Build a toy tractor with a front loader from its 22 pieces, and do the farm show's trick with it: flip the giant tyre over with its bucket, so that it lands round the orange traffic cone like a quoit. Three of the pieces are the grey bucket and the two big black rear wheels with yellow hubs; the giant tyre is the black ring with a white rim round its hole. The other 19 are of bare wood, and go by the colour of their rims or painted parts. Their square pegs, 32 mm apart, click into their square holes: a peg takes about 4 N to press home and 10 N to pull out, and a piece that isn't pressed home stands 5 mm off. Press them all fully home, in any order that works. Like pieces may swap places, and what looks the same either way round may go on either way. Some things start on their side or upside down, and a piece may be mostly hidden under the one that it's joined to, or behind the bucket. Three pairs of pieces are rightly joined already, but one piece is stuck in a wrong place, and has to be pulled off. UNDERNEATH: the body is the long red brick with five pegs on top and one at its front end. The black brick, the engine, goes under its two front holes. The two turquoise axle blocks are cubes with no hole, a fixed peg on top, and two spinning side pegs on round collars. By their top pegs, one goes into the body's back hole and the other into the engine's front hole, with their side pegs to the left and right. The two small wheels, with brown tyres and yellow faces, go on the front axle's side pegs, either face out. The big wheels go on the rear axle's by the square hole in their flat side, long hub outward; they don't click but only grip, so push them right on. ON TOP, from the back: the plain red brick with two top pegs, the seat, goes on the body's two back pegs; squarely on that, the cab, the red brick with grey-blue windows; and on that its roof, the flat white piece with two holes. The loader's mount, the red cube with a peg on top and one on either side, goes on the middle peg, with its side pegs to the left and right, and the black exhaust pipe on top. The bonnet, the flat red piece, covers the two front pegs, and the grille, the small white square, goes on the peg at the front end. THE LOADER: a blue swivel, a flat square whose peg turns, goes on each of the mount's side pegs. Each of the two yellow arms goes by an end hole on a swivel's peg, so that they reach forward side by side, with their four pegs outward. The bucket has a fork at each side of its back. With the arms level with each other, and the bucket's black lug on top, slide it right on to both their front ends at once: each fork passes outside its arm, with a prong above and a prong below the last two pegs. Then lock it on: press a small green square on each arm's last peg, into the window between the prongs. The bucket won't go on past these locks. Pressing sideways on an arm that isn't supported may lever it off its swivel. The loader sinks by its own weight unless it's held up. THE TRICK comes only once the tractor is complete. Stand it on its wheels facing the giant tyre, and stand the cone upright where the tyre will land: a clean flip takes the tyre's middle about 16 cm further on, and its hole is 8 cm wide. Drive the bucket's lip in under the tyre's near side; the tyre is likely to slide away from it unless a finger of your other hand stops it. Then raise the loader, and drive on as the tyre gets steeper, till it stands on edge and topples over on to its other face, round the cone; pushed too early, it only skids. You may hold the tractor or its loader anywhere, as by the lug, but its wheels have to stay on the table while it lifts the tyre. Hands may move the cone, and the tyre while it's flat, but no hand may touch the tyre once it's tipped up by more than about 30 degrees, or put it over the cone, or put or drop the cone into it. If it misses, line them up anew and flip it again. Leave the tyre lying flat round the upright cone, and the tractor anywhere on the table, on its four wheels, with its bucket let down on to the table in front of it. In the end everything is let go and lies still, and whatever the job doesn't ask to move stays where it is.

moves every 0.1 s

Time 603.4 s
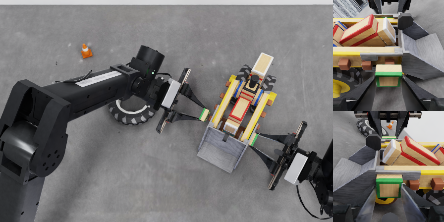C559 R555660327423523560542448574031 L527659344589541480459553426030

L504501498
L503501498
L503501498
L503501497
R499500500 L504500495499501500490
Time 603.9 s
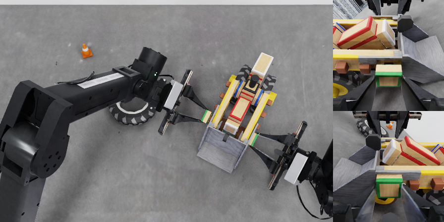C559 R555660327423523560542448574031 L529660343589541479459552425030

L504499496
L501499499
L499500501500500501490
R501500500 L497501503500499501490
L498501503
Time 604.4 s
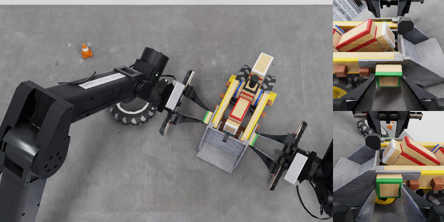C559 R555660327423523560542448574031 L529659342589541479458552425030

L499501502
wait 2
R498499499 L504499496500501500490
R496498499501498500490 L509498491500502499490
R496498498 L511497489499502499490
R495497498501497501490 L513496486499503498490
R494497498501496501490 L513495486500504498490
R494497497501496501490 L511495487500504498490
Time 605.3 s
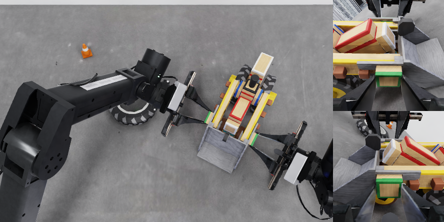C559 R555660327424524560542448574031 L530660342589541480459551425030

R494497497501496501490 L510495487499504498490
R496498498501497501490 L507496490500503498490
R497498498 L505496493500502499490
R498499498501498500490 L503497495
R498499498 L502497496
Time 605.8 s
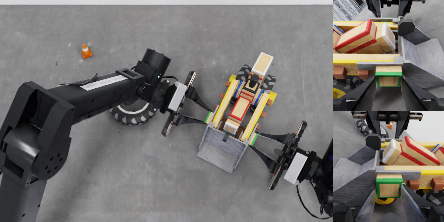C559 R555660328424523560542447574031 L530660342589541480459551425030

R499500499500499500490 L500498497500501500490
R500500499499500500490 L499499500
R500500499 L499499501501500500490
hold
hold
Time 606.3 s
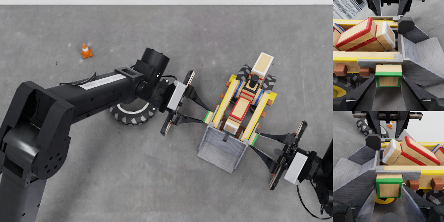C559 R555660327424524560542448574031 L530660342589542480459551424030

hold
hold
R498499499500499500490 L505498495500501499490
R496498499501498500490 L509498491500502499490
R494497498501497501490 L512497487499503498490
R492496497502496501490 L515496484499504498490
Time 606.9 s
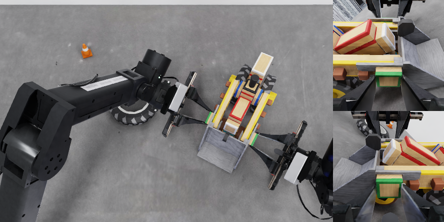C559 R555660327424524560542448574031 L531660342589541480459552425030

R492496497502496501490 L512496486499504498490
R492496497502495501490 L512496486499504498490
R492496497502495501490 L512496486499504498490
R494497498501496501490 L509497489499504499490
R495498498501497501490 L507497492499503499490
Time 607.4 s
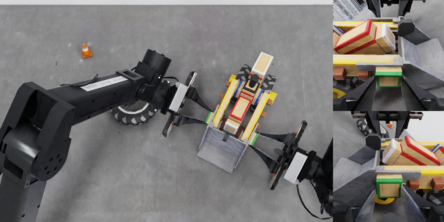C559 R555660328424524560542447574031 L531660342589541481459552425030

R496498498501498501490 L505498493499502499490
R497498498 L504498494
R498499499500499500490 L502499497500502500490
R499500499 L500500498500501500490
R501501500500500500490 L499500500
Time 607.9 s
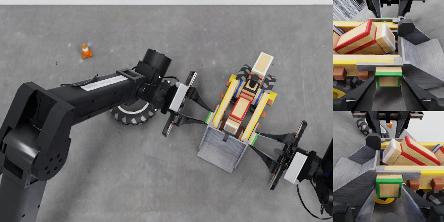C559 R555660328424524560542448574031 L531660342589542480459552425030

hold
hold
hold
hold
R500500500500500500514
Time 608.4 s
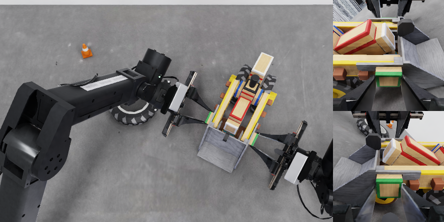C559 R555660328424524560542447574031 L531660342589542480459552425030

R500500500500500500510
R500500500500500500507
hold
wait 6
L500500500500499500514
L500500500500499500509
